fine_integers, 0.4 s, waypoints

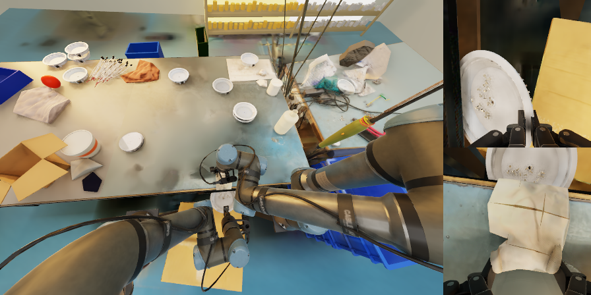R 253 -50 28, 0 0 -100, -14 99 0, 73. L 35 -57 -63, 37 2 -93, -93 -6 -37, 9. Camera 89 7 757, 40 -8 -91, -8 -100 5
25345,-4991,2790,2240,-31304,13,7291,3458,-5660,-6280,-20711,19413,-3769,920

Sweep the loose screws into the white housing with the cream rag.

27984,-5020,2830,2252,-31308,6,7041,3460,-5666,-6288,-20712,19392,-3751,26
